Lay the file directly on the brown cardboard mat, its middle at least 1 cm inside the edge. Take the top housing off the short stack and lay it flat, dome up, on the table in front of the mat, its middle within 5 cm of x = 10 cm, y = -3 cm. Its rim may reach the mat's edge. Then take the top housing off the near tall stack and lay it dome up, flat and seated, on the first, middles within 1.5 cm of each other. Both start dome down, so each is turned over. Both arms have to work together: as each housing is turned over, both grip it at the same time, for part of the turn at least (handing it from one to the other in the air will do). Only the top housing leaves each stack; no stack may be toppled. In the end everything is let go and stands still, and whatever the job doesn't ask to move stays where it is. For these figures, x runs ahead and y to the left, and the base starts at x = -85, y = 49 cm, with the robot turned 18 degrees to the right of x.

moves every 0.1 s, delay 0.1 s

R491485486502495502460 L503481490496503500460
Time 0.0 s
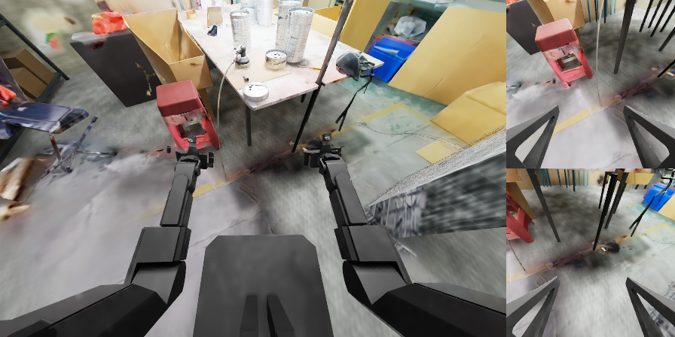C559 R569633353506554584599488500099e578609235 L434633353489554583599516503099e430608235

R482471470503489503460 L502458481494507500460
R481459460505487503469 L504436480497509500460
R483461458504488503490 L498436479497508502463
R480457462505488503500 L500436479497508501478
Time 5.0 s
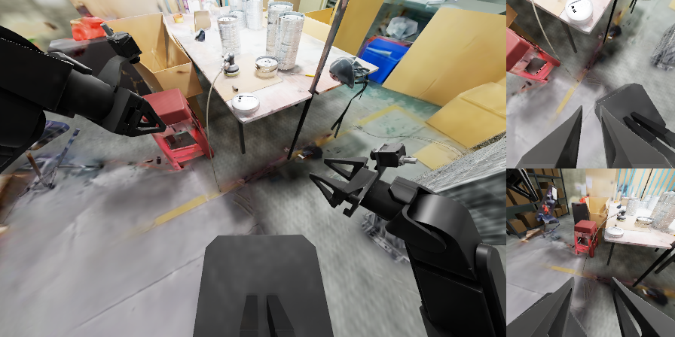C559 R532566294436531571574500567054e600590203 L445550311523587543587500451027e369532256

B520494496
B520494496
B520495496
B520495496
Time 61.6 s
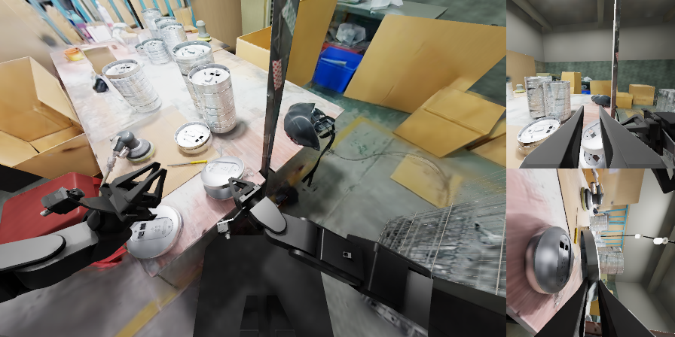C559 R482592296435512575496401512014e587602242 L450561291561471573577500436023e366525234

R500506499502500497490
R500503499
hold
hold
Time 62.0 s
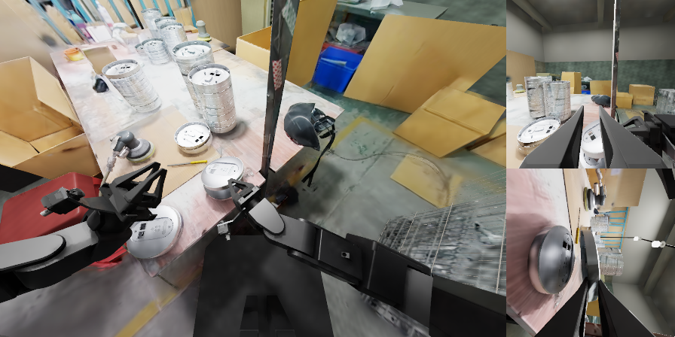C559 R482593296434511575493401509014e587601243 L450561291561471573577500436023e366525234

hold
hold
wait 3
R499511498
R497521495
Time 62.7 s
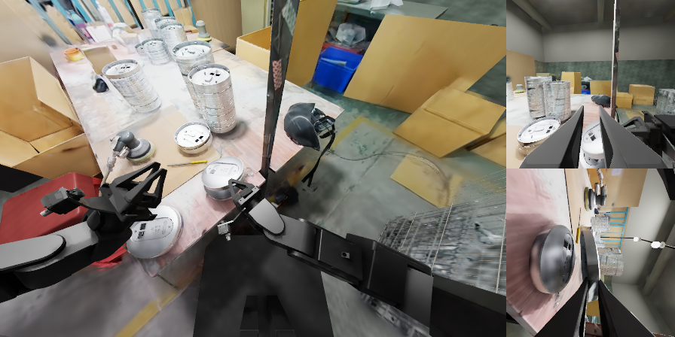C559 R482593296434510575493401508014e587601243 L450561291561471573577500436023e366525234

R496533492
R496536490497500497490
R498527490497500498490
R499517491497500499490
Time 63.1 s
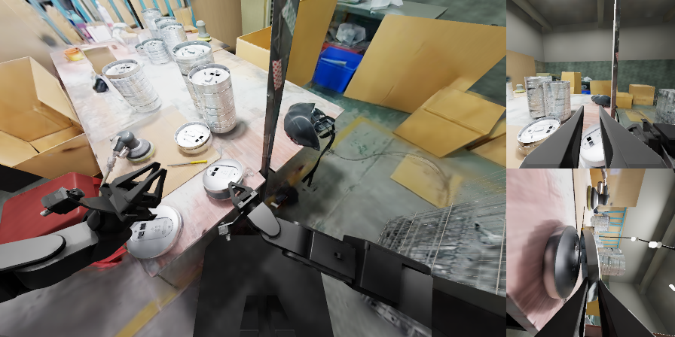C559 R481599297435507576494400505014e587601243 L450561291561471573577500436023e366525234

R499515491496500498490
R499515491495499498490
R498513492490499493514
R498512493485500488506
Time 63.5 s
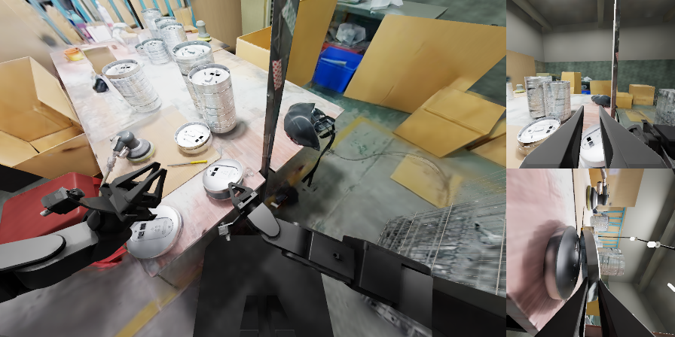C559 R480601296435510575491401506015e587602243 L450561291561471573577500436023e366525234

R498501497486501490509
R496488500489500493505
R496486504491500495512
R497486505493500496510
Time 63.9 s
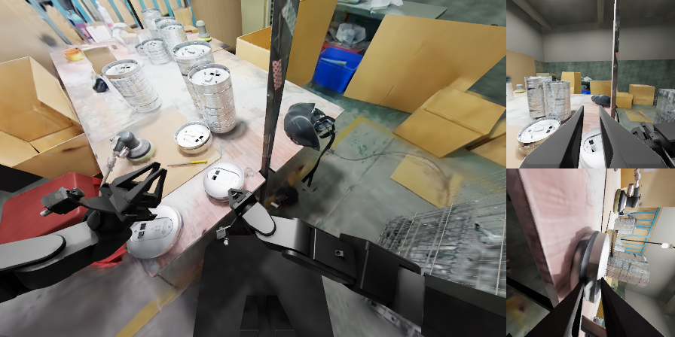C559 R480606293439538570473407526025e583603243 L450561291561471573577500436023e366525234

R505484496497501499506
R511484488
R510483486500500504500
R515482479499500503500
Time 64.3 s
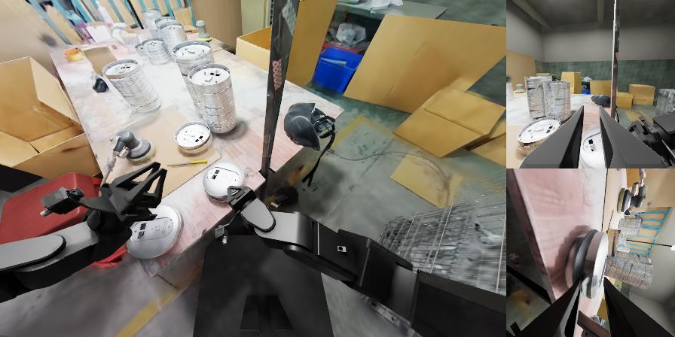C559 R482603292441543568469410530032e581603244 L450561291561471573577500436023e366525234

R519475475
R513478481500500504500
R505486493500500504500
R501495499
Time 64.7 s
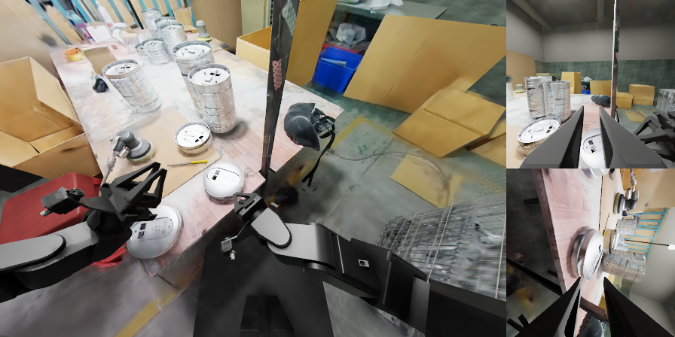C559 R487598285440543568470410530032e585603240 L450561291561471573577500436023e366525234

R502495500
R502495500
R502495500
R501497499
R501498499
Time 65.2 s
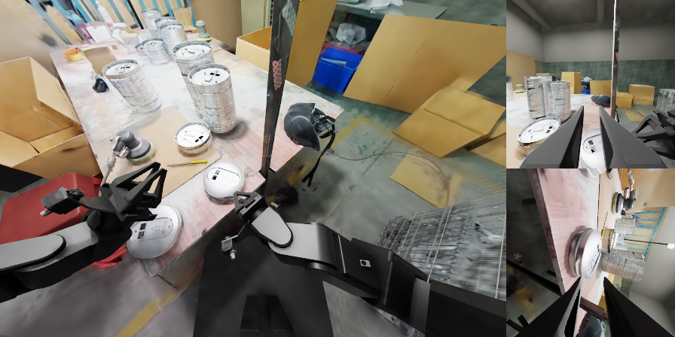C559 R487597286440542568471409530032e585603240 L450561291561471573577500436023e366525234

R501500498
hold
hold
hold
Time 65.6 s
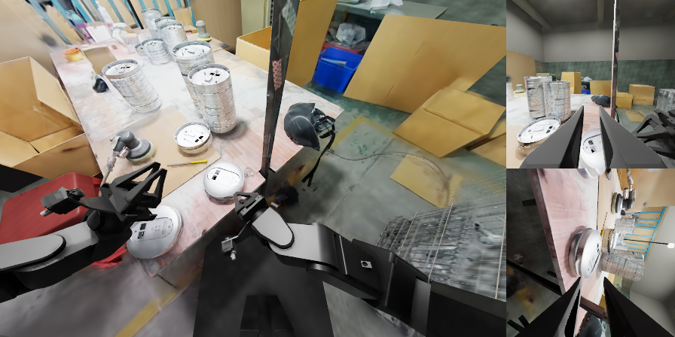C559 R487596285440542568472409531032e585603239 L450561291561471573577500436023e366525234

hold
hold
hold
hold
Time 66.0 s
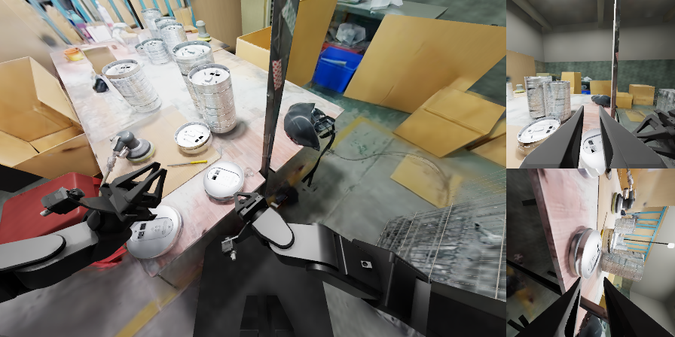C559 R487596285440542568471409531032e585603239 L450561291561471573577500436023e366525234

hold
hold
hold
hold
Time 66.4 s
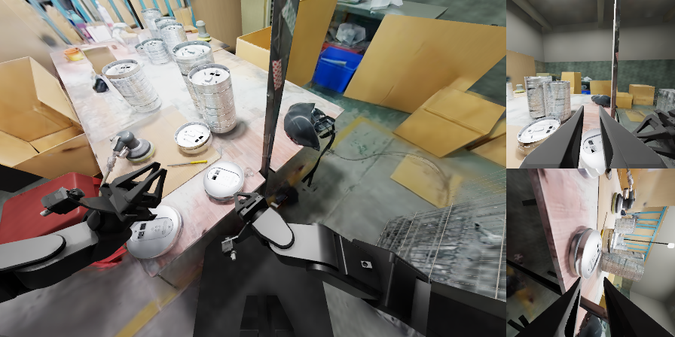C559 R487596285440542568471409531032e585603239 L450561291561471573577500436023e366525234

hold
hold
hold
hold
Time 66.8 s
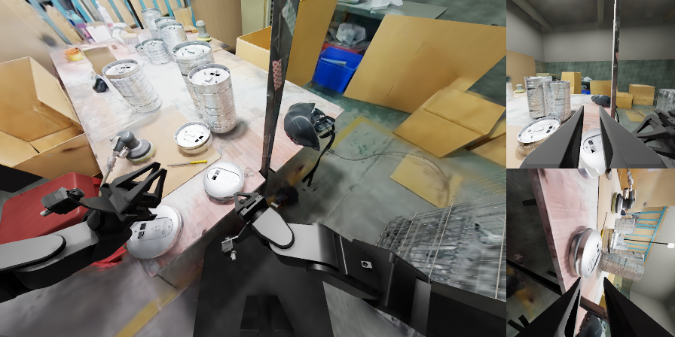C559 R487596285440542568471409531032e585603239 L450561291561471573577500436023e366525234

done
